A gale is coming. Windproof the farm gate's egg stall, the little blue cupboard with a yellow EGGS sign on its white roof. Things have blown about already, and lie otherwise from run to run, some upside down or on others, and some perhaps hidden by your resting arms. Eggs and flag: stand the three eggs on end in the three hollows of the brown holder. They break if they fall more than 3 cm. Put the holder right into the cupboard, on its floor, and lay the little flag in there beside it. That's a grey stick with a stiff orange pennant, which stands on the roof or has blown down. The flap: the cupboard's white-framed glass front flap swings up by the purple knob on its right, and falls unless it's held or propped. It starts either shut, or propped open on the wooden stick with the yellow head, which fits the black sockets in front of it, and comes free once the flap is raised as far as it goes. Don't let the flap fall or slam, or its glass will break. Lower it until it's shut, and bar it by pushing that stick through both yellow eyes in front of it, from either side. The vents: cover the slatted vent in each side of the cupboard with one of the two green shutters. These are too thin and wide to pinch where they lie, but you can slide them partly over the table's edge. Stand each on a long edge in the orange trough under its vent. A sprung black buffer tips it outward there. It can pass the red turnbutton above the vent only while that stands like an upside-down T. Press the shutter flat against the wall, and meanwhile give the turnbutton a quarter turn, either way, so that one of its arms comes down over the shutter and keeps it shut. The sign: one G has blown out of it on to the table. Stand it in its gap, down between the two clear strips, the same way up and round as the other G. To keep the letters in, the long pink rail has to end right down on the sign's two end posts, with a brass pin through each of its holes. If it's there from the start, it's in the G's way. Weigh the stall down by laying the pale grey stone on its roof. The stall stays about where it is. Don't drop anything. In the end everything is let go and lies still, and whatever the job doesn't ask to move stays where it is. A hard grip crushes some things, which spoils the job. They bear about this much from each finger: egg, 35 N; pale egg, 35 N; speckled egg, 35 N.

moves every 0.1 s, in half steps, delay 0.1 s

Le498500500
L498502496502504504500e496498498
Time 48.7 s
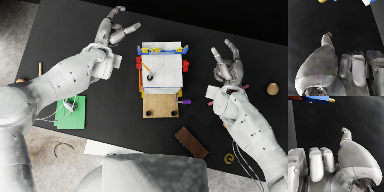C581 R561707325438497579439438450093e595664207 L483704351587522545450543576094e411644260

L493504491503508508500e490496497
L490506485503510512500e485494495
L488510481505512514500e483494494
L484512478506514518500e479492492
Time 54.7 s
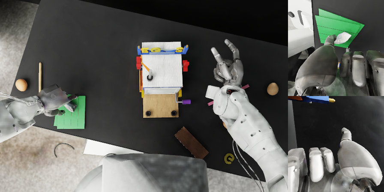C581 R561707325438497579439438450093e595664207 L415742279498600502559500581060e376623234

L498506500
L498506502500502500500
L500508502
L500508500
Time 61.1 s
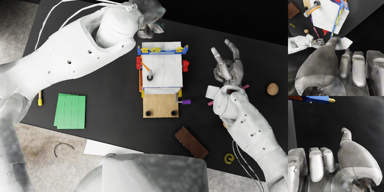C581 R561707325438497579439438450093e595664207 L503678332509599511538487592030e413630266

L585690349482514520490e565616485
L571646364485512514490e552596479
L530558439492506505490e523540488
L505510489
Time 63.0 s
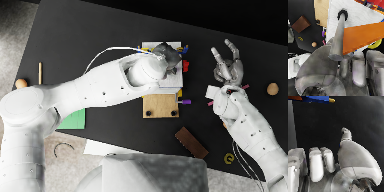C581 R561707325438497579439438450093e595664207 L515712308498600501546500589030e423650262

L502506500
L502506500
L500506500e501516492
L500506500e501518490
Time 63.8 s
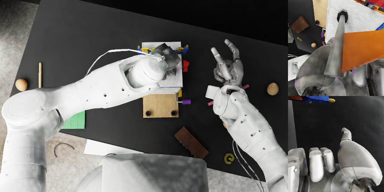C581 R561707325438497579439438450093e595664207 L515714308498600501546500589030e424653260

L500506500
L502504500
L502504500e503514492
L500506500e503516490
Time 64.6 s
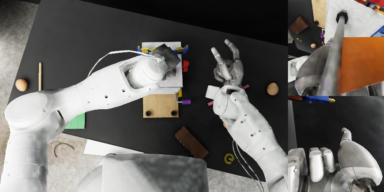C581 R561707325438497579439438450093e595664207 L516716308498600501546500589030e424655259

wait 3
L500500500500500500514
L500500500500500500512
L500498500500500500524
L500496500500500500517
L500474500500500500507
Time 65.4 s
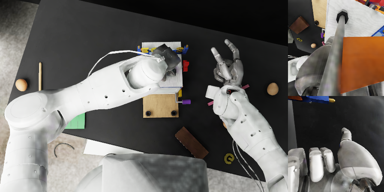C581 R561707325438497579439438450093e595664207 L516716308498600501546500589048e424655259

L500454500
L500426502
L500404502e493486507
L500442502e498496502
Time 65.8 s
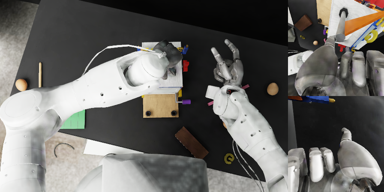C581 R561707325438497579439438450093e595664207 L516703308498600501546500589051e423652260

L500490500
hold
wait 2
R499506494e502502496
R496520476495498494500e504510481
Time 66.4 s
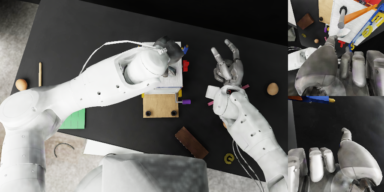C581 R561707324438497579439438450093e595664206 L516699308498600501546500589051e422652260

R491538453493496489500e508516463
R493552432492494485500e513520446
R493556416490494481500e513520434
R499552408490494479500e517514426
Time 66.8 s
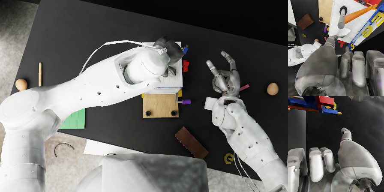C581 R559715313435506576436442450093e597667198 L516699308498600501546500589051e422652260

R500546405491492475500e516508424
R502536405493494473500e514502424
R505522411497494472500e515494428
R506514423499494474500e514488438
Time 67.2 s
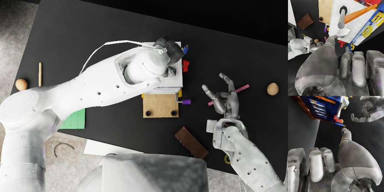C581 R558723295434521572429451449093e600669183 L516699308498600501546500589051e422652260

R506508437498494478500e511486451
R503502453498496482500e508488463
R501500474501498490500e504492479
R501500490e501496494
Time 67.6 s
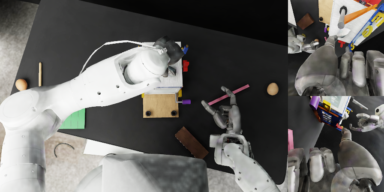C581 R559725281436533569424464446093e602667172 L516699308498600501546500589051e422652260

hold
hold
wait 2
R500504496498500498500e500500498
R496514480497498494500e499500488
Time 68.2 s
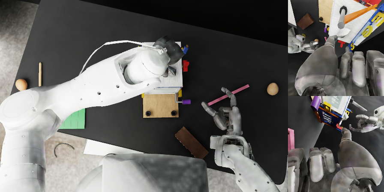C581 R559725280436534569424465446093e602666171 L516699308498600501546500589051e422652260

R494526460495496488500e498500476
R492538443490496485500e496500464
R492544426490494481500e496496456
R491544414490492477500e495492450
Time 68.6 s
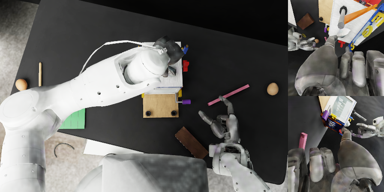C581 R558731270438543565422470445093e602666165 L516699308498600501546500589051e422652260

R492542406489492475500e497486446
R494540402489490473500e497482446
R496532402489488471500e497476448
R496524406491488473500e499472452
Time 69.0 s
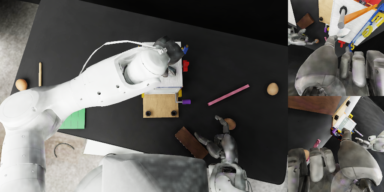C581 R556739251444560557421482441093e601663154 L516699308498600501546500589051e422652260

R497516414493488475500e500470460
R496510422496488476500e501470466
R495504432496488478500e501472472
R495500446496490482500e502474478
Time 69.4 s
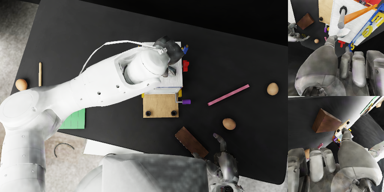C581 R555742233452572549425495434093e601657146 L516699308498600501546500589051e422652260

R496500462499492488500e501482486
R498500478499496494500e501490492
R499500492e502496498
hold
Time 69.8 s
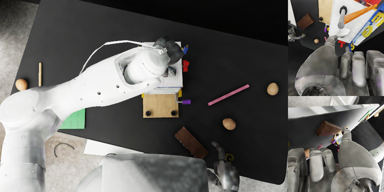C581 R555742226455576546428500430093e601653143 L516699308498600501546500589051e422652260

hold
hold
hold
R498510502500500500477
R495522507500502500477
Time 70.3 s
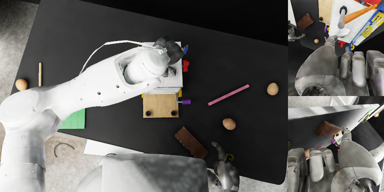C581 R555742226455576546428500430093e601653143 L516699308498600501546500589051e422652260

R491526509500502500493
R491524509e459536472
R491524507500502500500e457534470
R490526505498504500500
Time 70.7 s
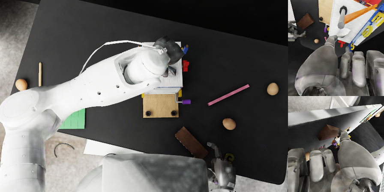C581 R553747228456576547427500431069e594660139 L516699308498600501546500589051e422652260

R493516507
R494514505
R492520505e473522491
R494512505500500502460e477516490
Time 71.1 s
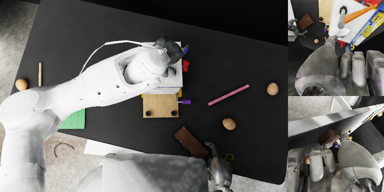C581 R552751229457577547426500432069e590665137 L516699308498600501546500589051e422652260

R498502500500502502460
R500502498500502500481
R500502498500500500481
R500500500500500500481
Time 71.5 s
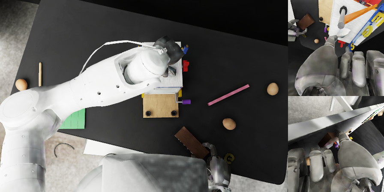C581 R551752229456576548426500433051e588666136 L516699308498600501546500589051e422652260

R500476500
R500450500
R500450498
R500456498
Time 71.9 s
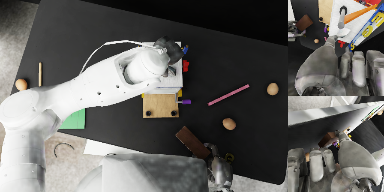C581 R551745230456576548426500433051e590662136 L516699308498600501546500589051e422652260

R500474498
R500494498e493498489
Re489502489
hold
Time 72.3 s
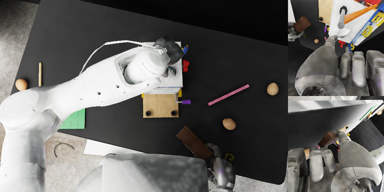C581 R551741229457576548426500433051e592659135 L516699308498600501546500589051e422652260

hold
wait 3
R494504503500498502490e498504502
R477512512497492508490e495516509
R454518523496484517490e490532517
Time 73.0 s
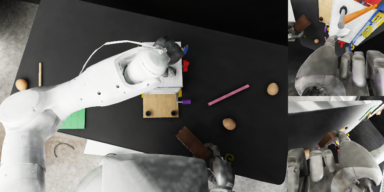C581 R550742230454576547427498431051e592661136 L516699308498600501546500589051e422652260

R431516535497476526490e485546528
R410506547500470536490e482556540
R393488555504464544490e481560552
R387464560507460552490e480560564
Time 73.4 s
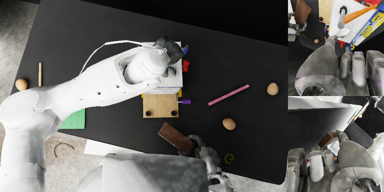C581 R532744238430563533445482418051e589670143 L516699308498600501546500589051e422652260

R389438560512460555490e483554572
R401418554514460555490e486546578
R420410546515462551490e488536576
R443414536514468543490e491524569
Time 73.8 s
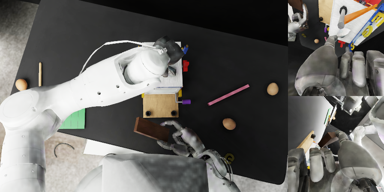C581 R510730249404526510483475405051e585681157 L516699308498600501546500589051e422652260

R462430526511476533490e493514553
R482456516506486519490e495508533
R492484505503496506490e499502510
R498498500
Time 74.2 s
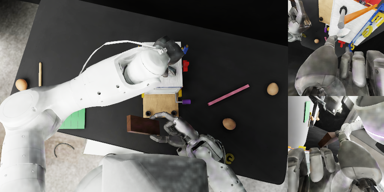C581 R503718254400505497502480402051e584684167 L516699308498600501546500589051e422652260

hold
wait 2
L500498498498500498500e498502498
L503498494493500491500e495510492
L507498489486498483500e490518485
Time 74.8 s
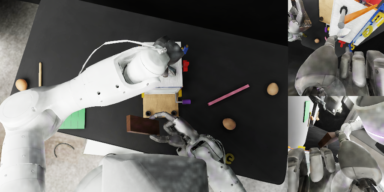C581 R503717254400505497502480402051e584684168 L516698307500600499546501589051e422653260

L509494485481498476500e488526479
L509488485479498468500e483532472
L501482488476496460500e478536464
L491476493475494456500e473540456
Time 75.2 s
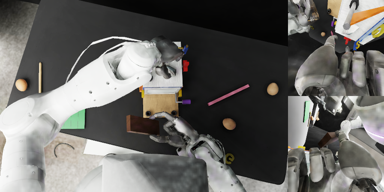C581 R503717254400505497502480402051e584684168 L518697305517598487545504589051e420657256

L478470500477492452500e473540449
L463464508479490450500e470540443
L444462518483488449500e468536439
L426460524489486449500e467532435
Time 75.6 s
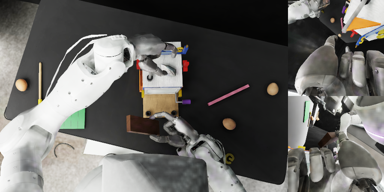C581 R503717254400505497502480402051e584684168 L513689305552581474542503591051e413666245

L406460526495482452500e465528429
L390462523500480456500e464522427
L377466519504480461500e467516429
L371468513509480467500e469510431
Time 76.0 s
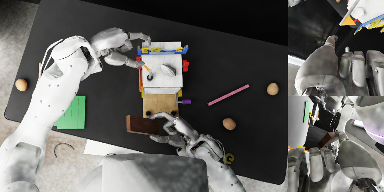C581 R503717254400505497502480402051e584684168 L490678311583552481527492596051e405672228

L368468507511482471500e471506435
L373470499514482476500e472500441
L385474492514482484500e474496444
L400478488515486488500e479496452
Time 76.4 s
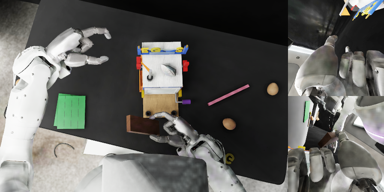C581 R503717254400505497502480402051e584684168 L462671313594535498511478597051e399673215

L420480488513488491500e484496463
L441484490508492495500e489496473
L467492491504496498500e492496485
L487498495e497498492
